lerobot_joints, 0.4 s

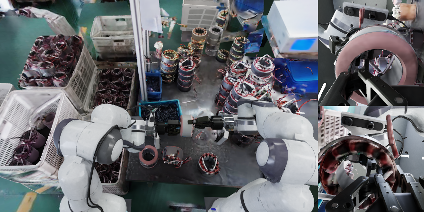R joints 30 -4 -43 -150 78 87 -68, 386 -120 300, 1 100 -2, -16 2 99, 26. L joints -8 14 -13 -141 -107 100 66, 395 -105 230, -2 -100 2, 0 -2 -100, 72. Camera -99 47 1163, 57 -1 -82, -2 -100 -1
{"right_j1.pos": 30.0, "right_j2.pos": -4.4, "right_j3.pos": -43.0, "right_j4.pos": -150.1, "right_j5.pos": 77.5, "right_j6.pos": 86.7, "right_j7.pos": -67.6, "right_grip.pos": 30, "left_j1.pos": -8.0, "left_j2.pos": 14.3, "left_j3.pos": -12.9, "left_j4.pos": -141.2, "left_j5.pos": -107.3, "left_j6.pos": 100.2, "left_j7.pos": 66.3, "left_grip.pos": 82}

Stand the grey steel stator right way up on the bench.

{"right_j1.pos": 29.6, "right_j2.pos": -5.3, "right_j3.pos": -43.3, "right_j4.pos": -149.7, "right_j5.pos": 76.9, "right_j6.pos": 85.2, "right_j7.pos": -67.4, "right_grip.pos": 0, "left_j1.pos": -8.0, "left_j2.pos": 14.4, "left_j3.pos": -12.4, "left_j4.pos": -141.6, "left_j5.pos": -107.3, "left_j6.pos": 101.4, "left_j7.pos": 66.5, "left_grip.pos": 91}
